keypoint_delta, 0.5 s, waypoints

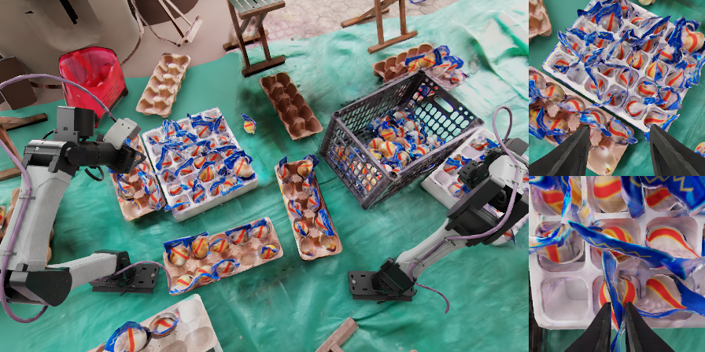R 719 853 436, 27 94 22, 62 1 -79, 10. L -344 674 425, 31 80 51, 85 0 -52, 46. Camera 966, 2 88 47, 100 -2 0

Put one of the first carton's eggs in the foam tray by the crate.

R497518501504500495496500505 L500500500504500498496500502
